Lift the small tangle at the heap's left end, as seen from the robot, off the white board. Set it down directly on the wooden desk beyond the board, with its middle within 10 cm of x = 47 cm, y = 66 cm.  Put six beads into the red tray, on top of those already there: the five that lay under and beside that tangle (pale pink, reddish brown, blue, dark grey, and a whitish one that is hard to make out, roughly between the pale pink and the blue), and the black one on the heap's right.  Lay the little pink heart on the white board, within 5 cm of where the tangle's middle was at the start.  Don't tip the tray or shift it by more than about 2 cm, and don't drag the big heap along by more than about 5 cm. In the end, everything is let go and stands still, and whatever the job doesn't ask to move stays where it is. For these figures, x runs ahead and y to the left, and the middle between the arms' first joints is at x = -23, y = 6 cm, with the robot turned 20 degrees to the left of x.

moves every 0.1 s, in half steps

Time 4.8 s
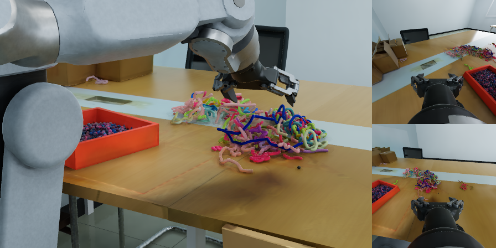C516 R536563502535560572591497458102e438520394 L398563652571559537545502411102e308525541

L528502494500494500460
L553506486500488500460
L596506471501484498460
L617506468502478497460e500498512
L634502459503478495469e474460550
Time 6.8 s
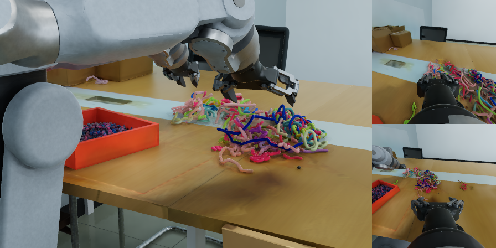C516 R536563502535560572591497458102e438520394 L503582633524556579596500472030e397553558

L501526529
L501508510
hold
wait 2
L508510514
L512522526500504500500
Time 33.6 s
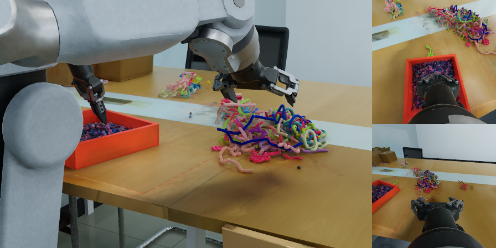C516 R536563502535560572591497458102e438520394 L452593579531592523561499421011e356501611

L514480516500500500512
L526466530
L550454560505500496500
L564452575506498494500
L577470588506498494500
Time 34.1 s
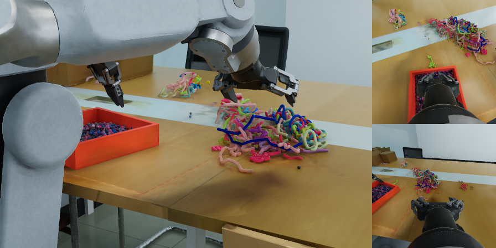C516 R536563502535560572591497458102e438520394 L461585588532592524561499421019e359497613

L581492596506498494500
L576514600505496496500
L575522602505496496500
L575532599504496498500
L575536599504496498500
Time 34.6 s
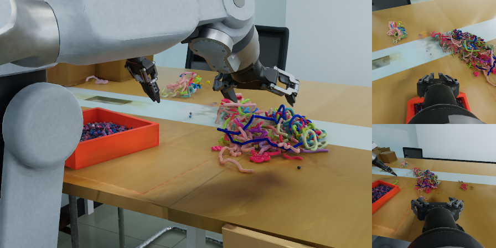C516 R536563502535560572591497458102e438520394 L484588613537589528561499421019e371498615

L572538600505496496500
L571540601505496496500
L563538592504496498500
L554536586504496498500
L536534563
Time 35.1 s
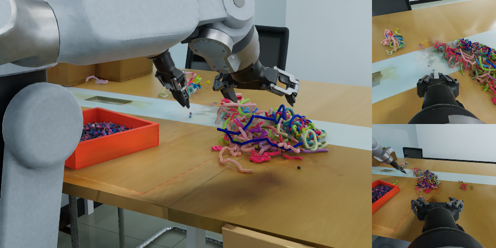C516 R536563502535560572591497458102e438520394 L500596632540586531562499422019e384501614

L518536542
L509538523
L504540512e523498498
L498526506e514494500
L498506506
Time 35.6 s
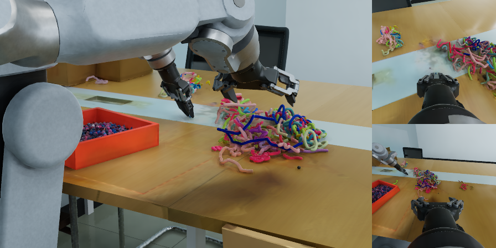C516 R536563502535560572591497458102e438520394 L503604638539586531563500422019e390502612

L500498504
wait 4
L499504502
L499506502
L500506500500498500480
L499504497500500500480
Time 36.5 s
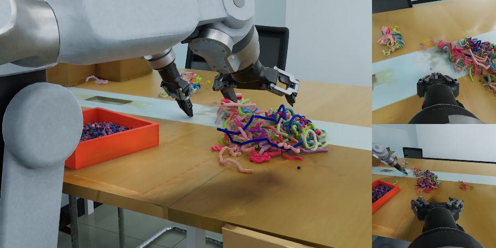C516 R536563502535560572591497458102e438520394 L504604639540586532563500423008e390502613

L500504496500500500489e507486504
L499504497e507486504
L498504496
L499502497
L499502497
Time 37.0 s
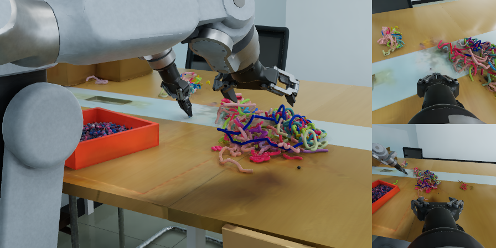C516 R536563502535560572591497458102e438520394 L504604639540586532563500423004e391501613

L498502496
L499502497
hold
hold
L494478494499500502496
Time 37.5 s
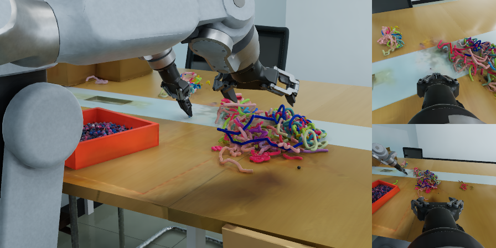C516 R536563502535560572591497458102e438520394 L503604638539586532564500423002e390500613

L489452488
L465438466499502502500
L446436440497502501500
L431448419496504502500
L500500500500500500500
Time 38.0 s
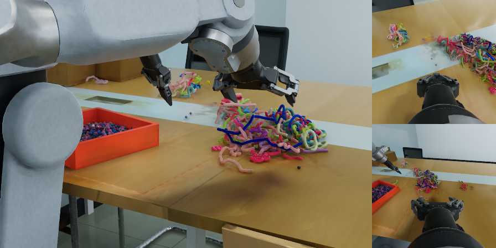C516 R536563502535560572591497458102e438520394 L492594628536588529563500422000e379495616

L500500500500500500500
L479494503
L489490491
L507492500
L504492505
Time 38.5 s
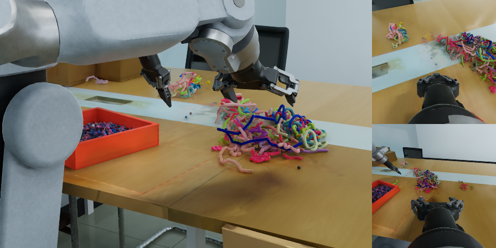C516 R536563502535560572591497458102e438520394 L490595627535589529563500423000e379495616

L504494505
L502496504
L502496504
L501498503
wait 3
L516504512501500498520
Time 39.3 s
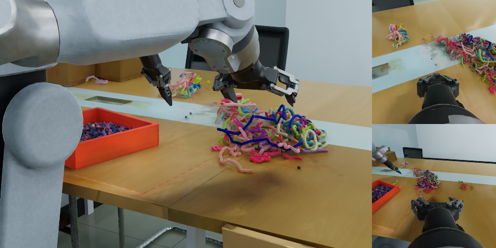C516 R536563502535560572591497458102e438520394 L490594628536589530563500423000e379495616

L530508524502500497520
L540516530503500495516
L542522534504500493505
L529530525
L514534516
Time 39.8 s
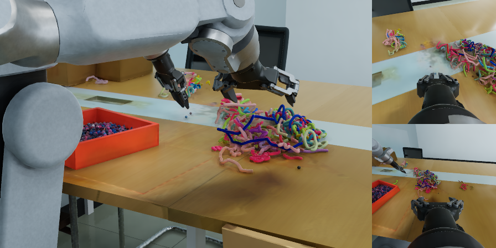C516 R536563502535560572591497458102e438520394 L500598635540586532563500422019e386498615

L506534509
L504534505e518502497
L500524500e513496499
L499508502
hold
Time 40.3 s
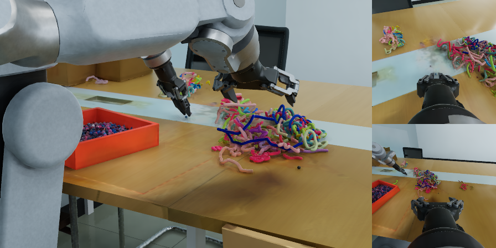C516 R536563502535560572591497458102e438520394 L501603636540586532563500423019e389498614

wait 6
L499502497
L498506499
L497508498
L497508498
L497508498500500500480
L497506498500500500480
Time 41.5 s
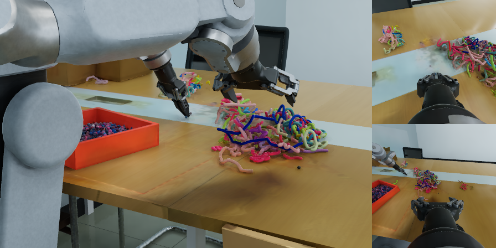C516 R536563502535560572591497458102e438520394 L501603636540586532563500422005e389498614

L497506498500500500489e503492502
L497506498e505492503
L497504498
L497504498
L497504498
L497504498
L497504498
L497502498
L495494497498500503500
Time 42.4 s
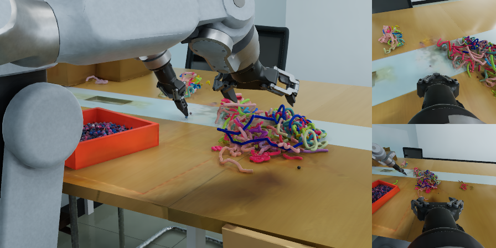C516 R536563502535560572591497458102e438520394 L501604636540586532563499423000e389497614

L494486498
L499486502499498502520
L504486505501498498520
L507488504501500498516
L507488504501500498505
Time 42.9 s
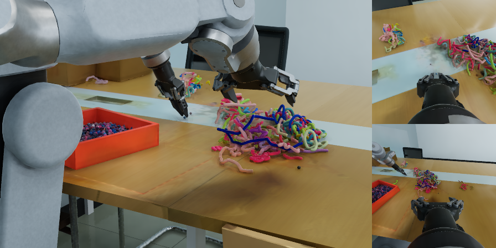C516 R536563502535560572591497458102e438520394 L499603635538587531563500423019e389497615

L507490507
L507490507
L507490504
L507490504
L507492504
L503494502
hold
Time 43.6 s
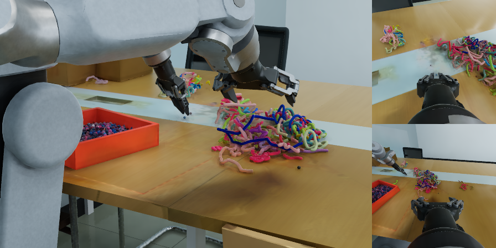C516 R536563502535560572591497458102e438520394 L500602635538587532564500423019e389496615

hold
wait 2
L496508495
L492514490
L491520492
L492522495
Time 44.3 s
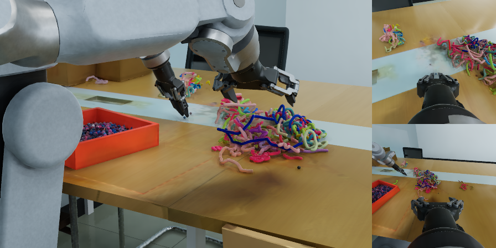C516 R536563502535560572591497458102e438520394 L500603635539586532564500423019e389497615

L497514498
L498508496
L499506497
L498506496
L498506496
L498506496
L499504497
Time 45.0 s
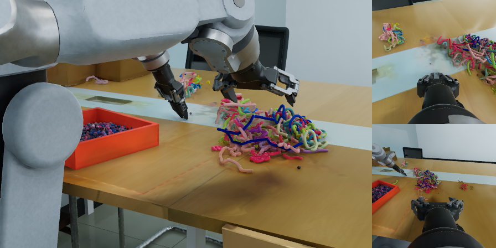C516 R536563502535560572591497458102e438520394 L499604634539587532564500423019e389497614

hold
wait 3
L498502499
L497502498
L497502498500500500480
L497502498500500500480
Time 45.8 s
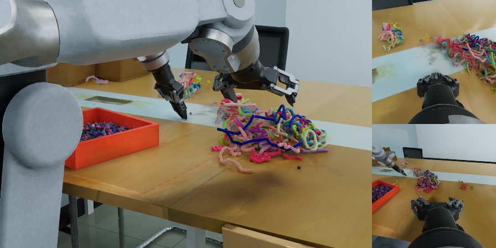C516 R536563502535560572591497458102e438520394 L499605634539587532564500423008e389497614

L497502501500500500489
L497500501500500500495
L497500501500500500495
L497500501500500500495
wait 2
L494474494
L489446488499502502495
L466430457499502502495
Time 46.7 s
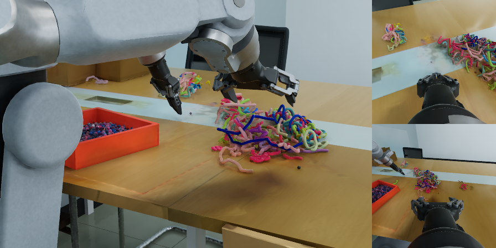C516 R536563502535560572591497458102e438520394 L495599632537587531564501423006e384495615

L440432429497502501495
L424448403495506504495
L425448401496506502495
L422450399494504501495e427498496
L417456398496504502495e425504491
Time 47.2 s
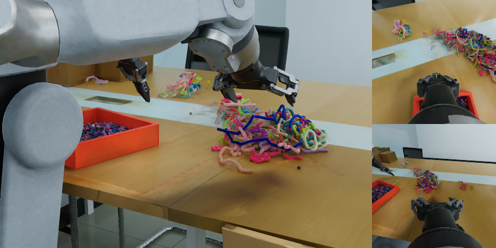C516 R536563502535560572591497458102e438520394 L473587612534590529563501423006e366490616

L417468396496506502495
L415476395493506503495
L415492402493504503495
L421504408495504504495e452520482
L433524422495504504495e464528482
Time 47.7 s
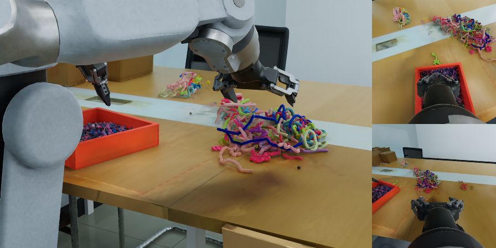C516 R536563502535560572591497458102e438520394 L452586589531592525561501421006e352492613

L451534439
L461538457
L468538461496500502495
L484520480
L497506493
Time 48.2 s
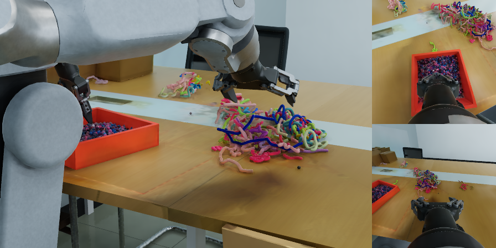C516 R536563502535560572591497458102e438520394 L444593580530593523561500421006e349496611

L504498500
L504498500
L504498500
L504498500
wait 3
L502498501500500500515
L500496500500500500515
L514478518503500499512
L530460535
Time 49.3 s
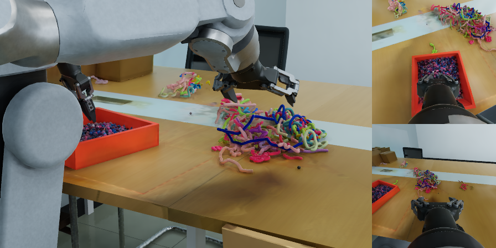C516 R536563502535560572591497458102e438520394 L445592581530593522561500421019e349495611

L558452565505498496500
L575454587506496494500
L585476601506496494500
L588498608505496496500
L584518610504494498500e546522505
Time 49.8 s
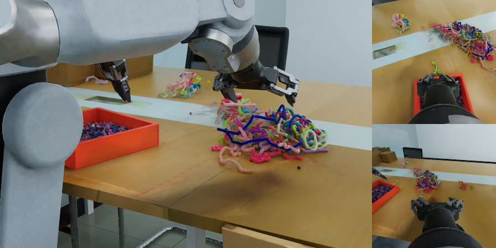C516 R536563502535560572591497458102e438520394 L466584603534590526562500421019e359493614

L583524612505494496500e548528502
L579536604504494498500
L578538606504494498500
L579536607505494496500
L578534613505492496500
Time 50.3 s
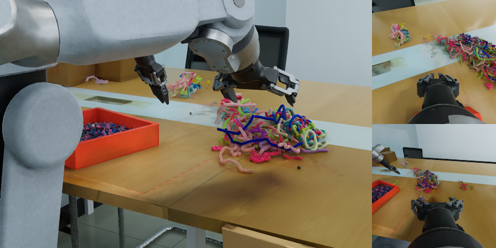C516 R536563502535560572591497458102e438520394 L487592625537588530564499423019e373498615

L575534606504494498500
L569532605506494499500
L547532579504494498500
L527534555
L510540532
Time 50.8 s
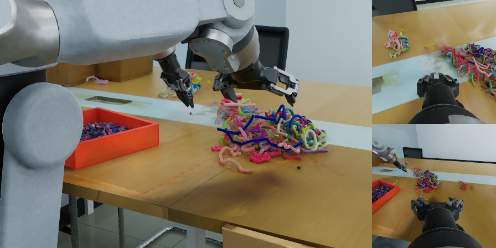C516 R536563502535560572591497458102e438520394 L503599645539586533566499425019e389501613

L504542517e529498495
L496530510e517494499
L496506510
L497500505
hold
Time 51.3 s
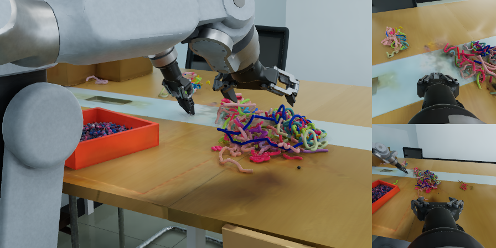C516 R536563502535560572591497458102e438520394 L504605647538586533566499425019e393501612

hold
L497500501
L496502500
L496502500502500501480
L497502501502500501480
L499502497500500500489e507484504
L499502497500500500495e507484504
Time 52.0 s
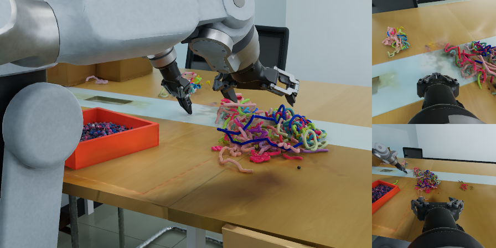C516 R536563502535560572591497458102e438520394 L503605647538586534567500425006e393500613

L499502497499502502495
L501502498500500500495
hold
hold
L494474491499500502495
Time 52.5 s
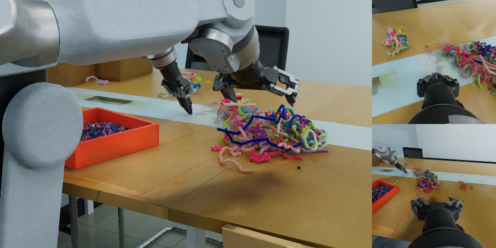C516 R536563502535560572591497458102e438520394 L503604646537587534567500425006e392499613

L489448484498502503495
L469436455497504501495
L446444424497504501495
L430460397496506502495
L434460387496506502495
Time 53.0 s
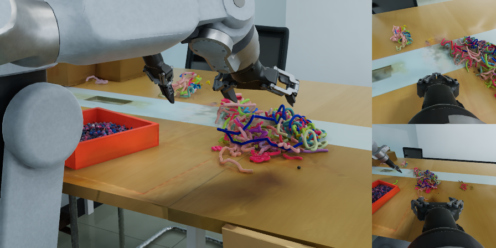C516 R536563502535560572591497458102e438520394 L489593631534589531565501424006e379493616

L431460388496506502495
L432460391496506502495
L429464391496506502495
L427468390496506502495
L424476388496506502495
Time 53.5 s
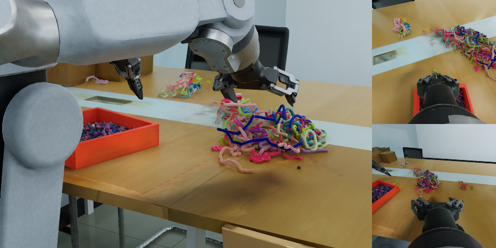C516 R536563502535560572591497458102e438520394 L472585608533590528563501423006e365490616

L422484387496506502495e447518486
L423500393493504503495e456526484
L432510401494504501495
L445524423496504502495
L451538431495504504495
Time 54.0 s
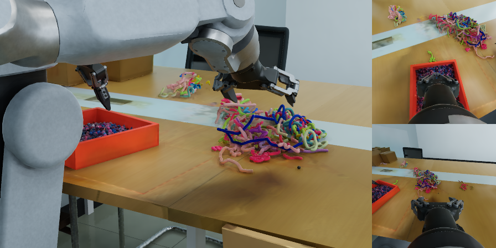C516 R536563502535560572591497458102e438520394 L453587583532592523560500420006e356495613

L462540455
L467540463
L482524479
L493508489
hold
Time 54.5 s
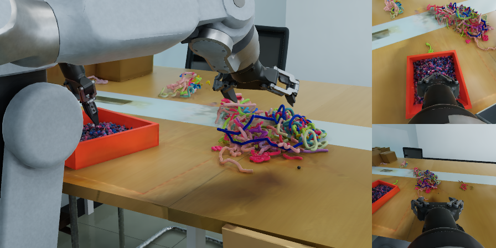C516 R536563502535560572591497458102e438520394 L448593577531592523560500420006e355499612

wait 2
L502498501500500500515
L500496500500500500515
L523478498501508498512
L545460495502518494500
L585450492505528489500
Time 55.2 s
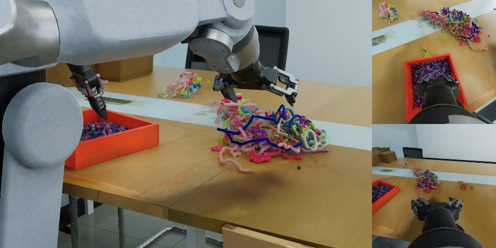C516 R536563502535560572591497458102e438520394 L455588575535592520552499414019e358497613

L607454487505536489500
L626476487504540486524
L627498493504538486524
L624520491505536489517
L626530492506534490505
